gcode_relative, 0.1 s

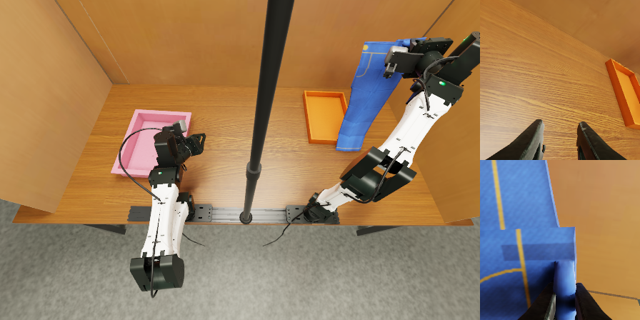R 398 -457 499, 99 -4 -10, 10 12 99, 12. L 248 193 216, 83 -41 -37, -13 -79 59, 25. Camera -177 48 854, 46 -1 -89, 1 -100 2

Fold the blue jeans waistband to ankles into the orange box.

T1 G91 G1 X13.6 Y0.4 Z-4.8 A0.4 B-0.2 C0.0 S0.0
T2 G91 G1 X0.0 Y0.0 Z0.0 A0.0 B0.0 C0.0 S25.6
